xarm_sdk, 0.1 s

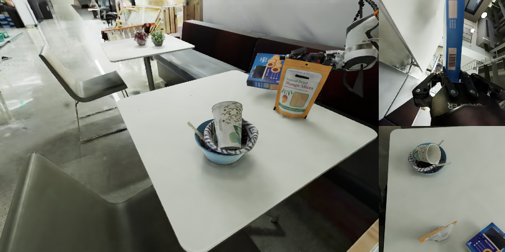R 696 -374 124, 73 68 -9, -18 31 93, 39. Camera 121 441 422, 71 -37 -60, -48 -88 -4
arm.set_servo_cartesian([696.5, -374.3, 123.9, 95.5, 20.5, 135.2])
arm.set_gripper_position(374)

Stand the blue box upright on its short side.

arm.set_servo_cartesian([721.0, -344.7, 158.3, 97.9, 34.5, 140.8])
arm.set_gripper_position(1)
